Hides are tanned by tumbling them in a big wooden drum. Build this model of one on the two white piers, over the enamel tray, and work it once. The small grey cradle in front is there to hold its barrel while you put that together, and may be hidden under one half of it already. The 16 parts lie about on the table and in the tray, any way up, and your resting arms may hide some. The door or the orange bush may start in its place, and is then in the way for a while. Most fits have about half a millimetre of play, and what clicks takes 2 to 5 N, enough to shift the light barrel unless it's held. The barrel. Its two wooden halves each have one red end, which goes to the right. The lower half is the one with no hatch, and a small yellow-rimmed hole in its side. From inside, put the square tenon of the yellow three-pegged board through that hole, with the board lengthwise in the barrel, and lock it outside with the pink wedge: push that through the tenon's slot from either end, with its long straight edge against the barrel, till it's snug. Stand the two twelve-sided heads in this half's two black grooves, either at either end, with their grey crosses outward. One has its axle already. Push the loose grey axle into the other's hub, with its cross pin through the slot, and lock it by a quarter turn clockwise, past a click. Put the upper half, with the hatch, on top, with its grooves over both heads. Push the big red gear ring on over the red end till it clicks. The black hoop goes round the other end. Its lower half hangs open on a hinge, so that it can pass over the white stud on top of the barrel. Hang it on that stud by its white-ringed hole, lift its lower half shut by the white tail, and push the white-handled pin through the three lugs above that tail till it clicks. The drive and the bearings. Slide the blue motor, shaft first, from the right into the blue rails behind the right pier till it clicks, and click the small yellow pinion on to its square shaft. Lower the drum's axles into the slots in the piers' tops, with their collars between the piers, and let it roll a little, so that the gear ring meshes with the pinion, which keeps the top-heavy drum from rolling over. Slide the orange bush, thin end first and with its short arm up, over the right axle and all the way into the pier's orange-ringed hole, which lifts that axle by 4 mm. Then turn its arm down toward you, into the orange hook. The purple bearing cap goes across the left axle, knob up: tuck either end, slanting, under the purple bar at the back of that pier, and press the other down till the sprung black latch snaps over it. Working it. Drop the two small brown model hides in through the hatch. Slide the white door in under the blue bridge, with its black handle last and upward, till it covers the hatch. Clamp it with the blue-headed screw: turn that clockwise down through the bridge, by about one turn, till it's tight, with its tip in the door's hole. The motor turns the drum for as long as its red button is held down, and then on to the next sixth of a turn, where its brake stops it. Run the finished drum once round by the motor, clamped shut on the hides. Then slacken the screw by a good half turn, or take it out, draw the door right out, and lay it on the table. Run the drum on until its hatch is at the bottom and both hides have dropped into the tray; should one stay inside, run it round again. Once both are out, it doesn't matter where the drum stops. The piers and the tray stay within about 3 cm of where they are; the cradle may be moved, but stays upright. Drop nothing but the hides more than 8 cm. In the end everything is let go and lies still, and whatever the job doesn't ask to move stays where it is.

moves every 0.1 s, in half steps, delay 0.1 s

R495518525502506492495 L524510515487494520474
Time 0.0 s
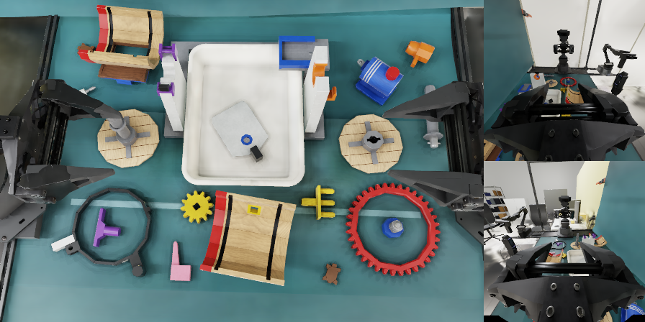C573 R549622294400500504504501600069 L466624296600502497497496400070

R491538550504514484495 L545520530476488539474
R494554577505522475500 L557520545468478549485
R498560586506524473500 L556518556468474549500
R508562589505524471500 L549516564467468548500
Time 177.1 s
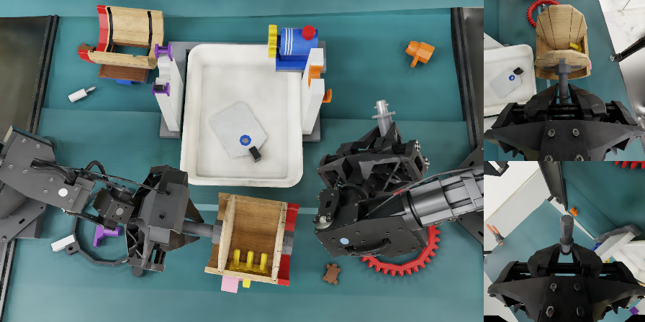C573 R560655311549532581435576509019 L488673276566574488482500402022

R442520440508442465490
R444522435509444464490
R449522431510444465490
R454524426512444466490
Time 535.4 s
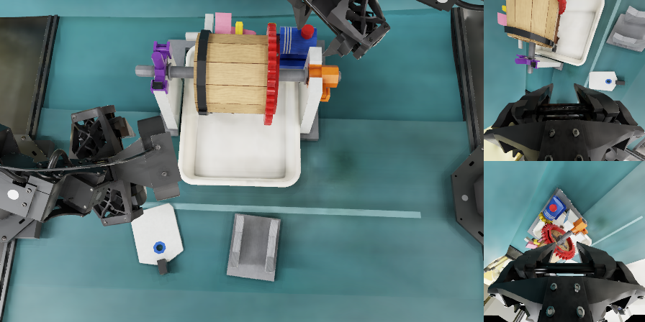C573 R532638340486599509570517430050 L465650301524587544520540410049

R513496432515436502500 L460464464455530473500
R515498431515436502500 L464460462459530471500
R517502432516436500500 L468456459464532466500
R518504434516436500500 L469452460467532461500
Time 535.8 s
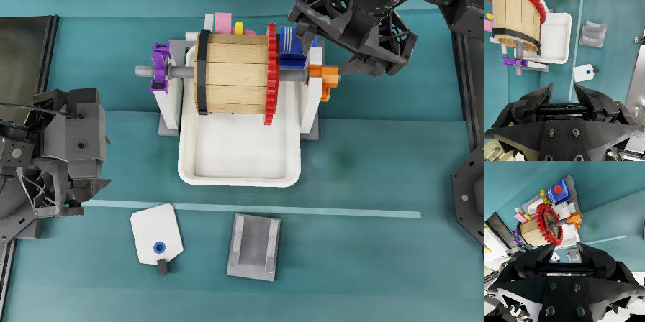C573 R534634328478597512590525465050 L457642295545588514506512401049

R520508435518436501500 L484472475480518475500
R520510438518436501500 L497494489490506490500
R522512439520436502500 L503510495
R524514440521436500500 L506510497
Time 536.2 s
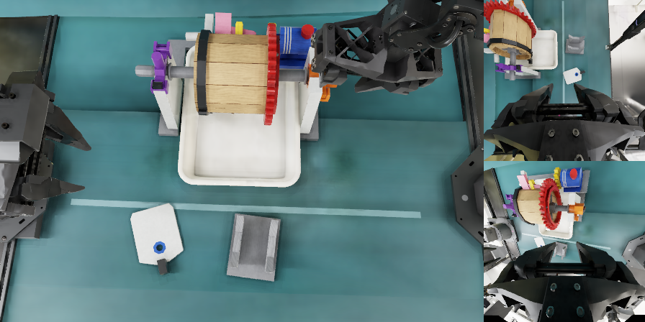C573 R538631317470594513595530506050 L453635291558581498497500400049

R527518442521438500500 L507512499
R528522445521438500500 L507510499
R527522447522438501500 L507510499
R528524449522438501500 L504508500
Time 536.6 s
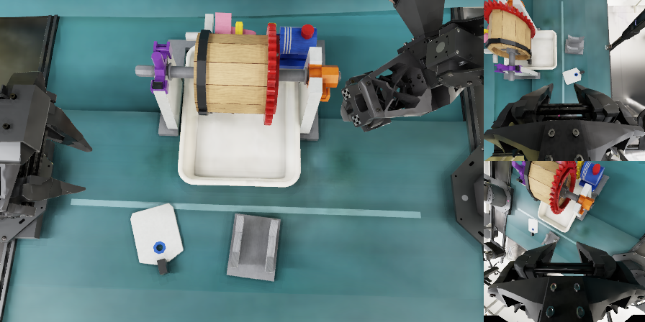C573 R544630307461591512584530546050 L454636291558581498496500400049

R530528450524438502500 L503506499
R531532453525438500500
R530534455527440501500
R530534455527440501500
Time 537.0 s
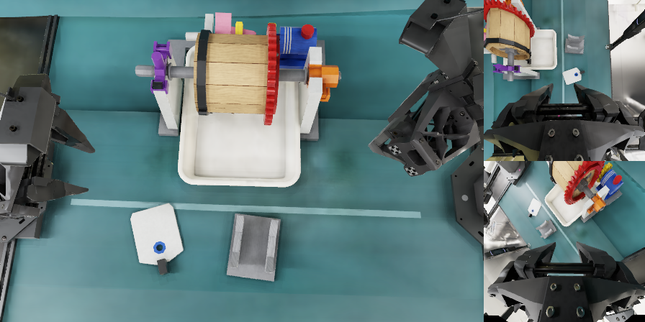C573 R551630299452587510558523578050 L454637290557582498496500400049

R530536457526440503500
R531538460527440501500
R530542462529442502500
R530544462530442503500
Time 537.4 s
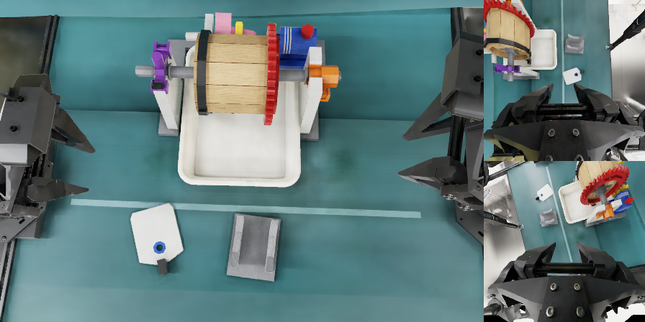C573 R558632292444583506525509596050 L454637290557582498496500400049

R515538474518462501500
R502532488507482495500
R494530494502496492500
R492528498500500491500
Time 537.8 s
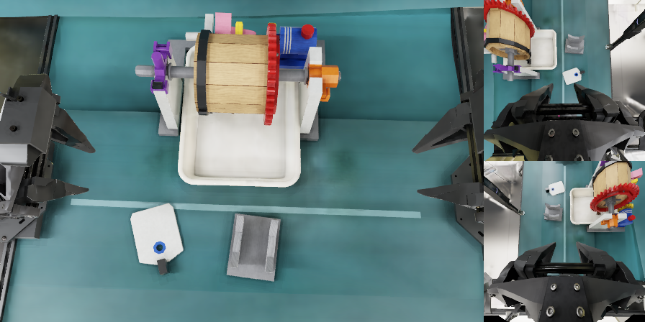C573 R561633288440580502503500600050 L454637290557582498496500400049

R492528498500500491500
R492528498500500491500
R494524499502500492500
R496516498
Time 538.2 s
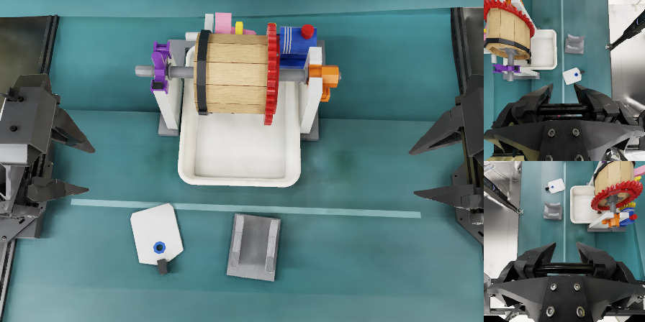C573 R561636288442581503503499600050 L454637290557582498496500400049

R498506499
hold
hold
hold
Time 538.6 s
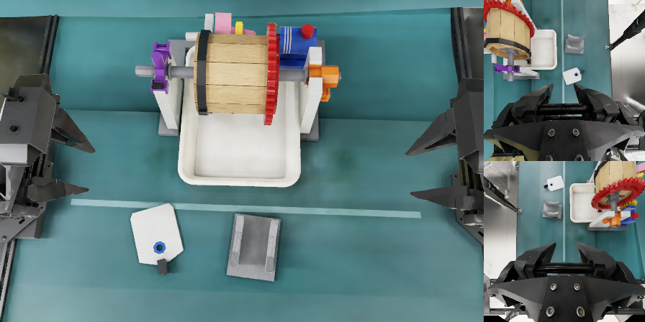C573 R560637288443582503504499600050 L454637290557582498496500400049

hold
hold
hold
hold
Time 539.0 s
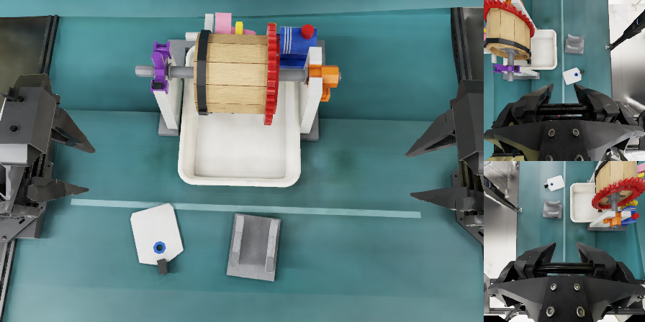C573 R560637288443582503503499600050 L454637290557582498496500400049

hold
hold
hold
hold
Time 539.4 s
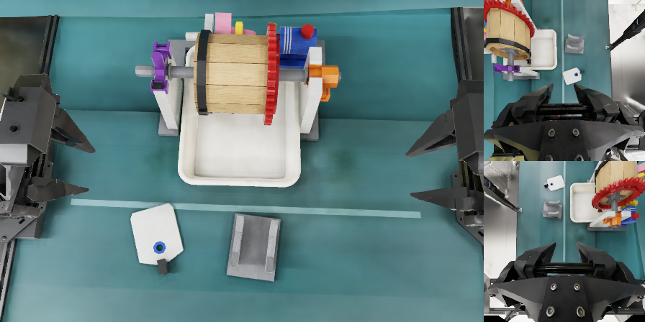C573 R560637288443582503503499600050 L454637290557582498496500400049

hold
hold
hold
hold
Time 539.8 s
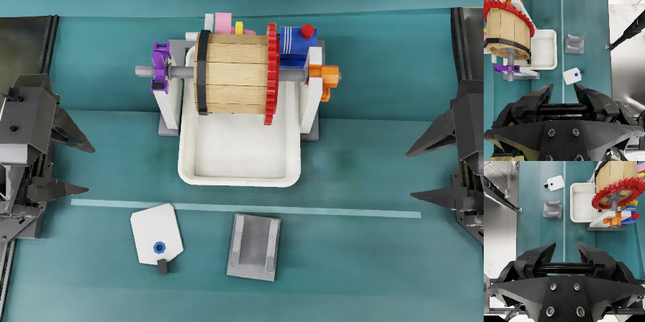C573 R560637288443582503503499600050 L454637290557582498496500400049

hold
hold
hold
hold
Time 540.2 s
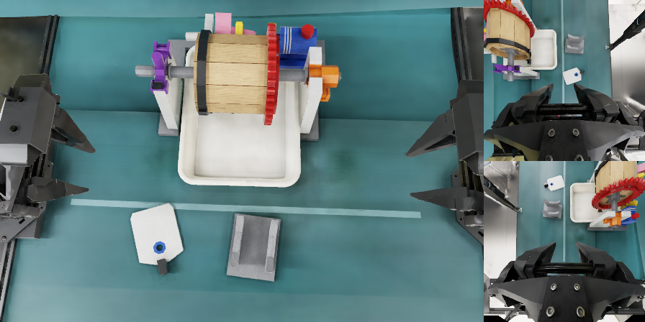C573 R560637288443582503503499600050 L454637290557582498496500400049

done
